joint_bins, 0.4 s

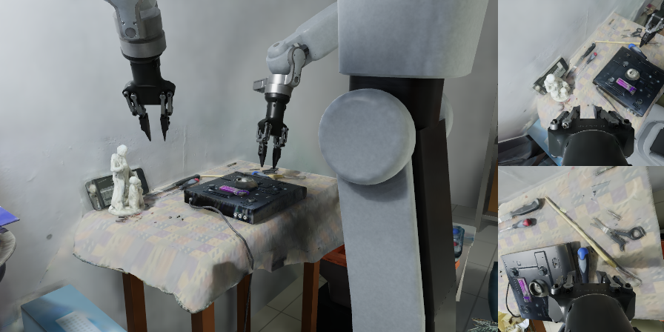R joints 4 40 -79 91 151 -34 38, 391 -182 54, -8 32 -94, -21 -93 -30, 43. L joints -56 -37 130 -120 -96 20 -6, 399 182 190, 27 -32 -91, -76 -65 0, 28. Camera -238 682 352, 60 -75 -27, -78 -63 0

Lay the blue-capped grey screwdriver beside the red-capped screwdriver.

128 137 126 121 128 127 132 84 128 128 128 128 128 128 128 71
